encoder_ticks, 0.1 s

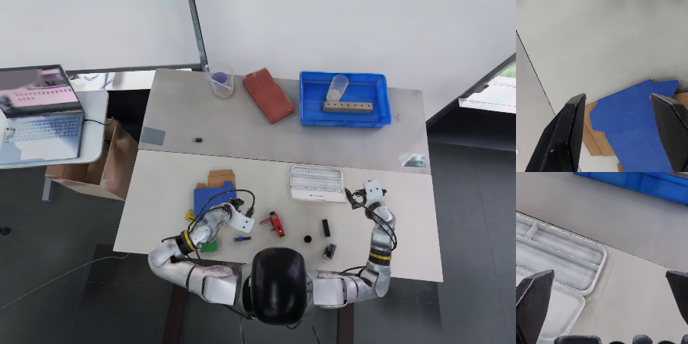R joints -8 -54 -21 -6 27 45 38, 329 -299 125, 79 22 -57, 32 -94 9, 81. L joints -30 69 -31 -46 16 31 -66, 242 111 103, 36 -32 -87, -79 39 -47, 45. Camera 43 50 1084, 32 0 -95, 3 -100 1
1956,1434,1810,1975,2357,2565,2479,81,1709,2837,1694,1528,2234,2401,1294,45

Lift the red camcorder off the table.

1961,1421,1812,1934,2379,2609,2487,81,1538,2734,1531,1553,2317,2435,1154,44
